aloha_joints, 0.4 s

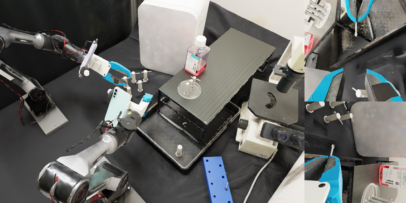R joints 18 55 -18 -75 -11 131, 317 -117 136, 78 42 -47, 52 -2 85, 2. L joints 0 75 -31 94 -47 131, 319 23 149, 46 -76 -46, -67 4 -74, 30. Camera -108 -562 904, 44 44 -79, 71 -71 0
[-0.003, 1.301, -0.537, 1.636, -0.828, 2.295, 0.21, 0.320, 0.965, -0.317, -1.317, -0.194, 2.281, 0.01]

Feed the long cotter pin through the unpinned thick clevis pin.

[-0.003, 1.301, -0.537, 1.636, -0.828, 2.295, 0.22, 0.054, 1.177, -0.442, -1.566, -0.688, 2.431, 0.00]
